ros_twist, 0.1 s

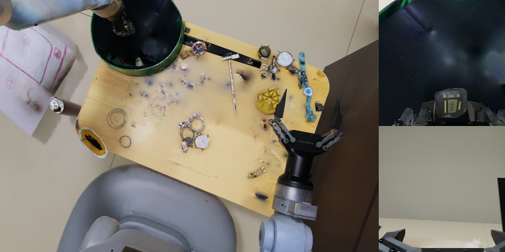R 475 -188 350, 98 19 3, 19 -98 1, 103. L 535 291 61, 5 -7 -100, -80 -60 0, 40. Camera 293 9 1056, 4 1 -100, 37 -93 1

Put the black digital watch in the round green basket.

right_twist: {linear: {x: 0.000, y: 0.000, z: 0.000}, angular: {x: 0.00, y: 0.00, z: 0.00}}
right_gripper: {position: 0.103}
left_twist: {linear: {x: 0.003, y: 0.001, z: 0.000}, angular: {x: 0.00, y: 0.00, z: 0.00}}
left_gripper: {position: 0.026}
